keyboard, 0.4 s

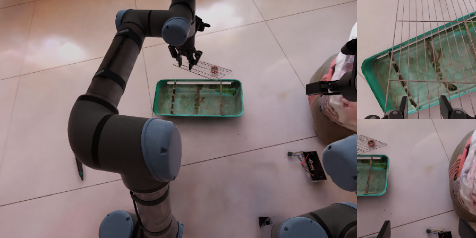R 357 533 344, 1 88 47, 100 2 -6, 88. L -44 695 620, -6 100 -5, 89 3 -46, 46. Camera 962, -9 88 46, 99 11 0

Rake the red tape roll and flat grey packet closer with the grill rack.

L> f1 w1 x41
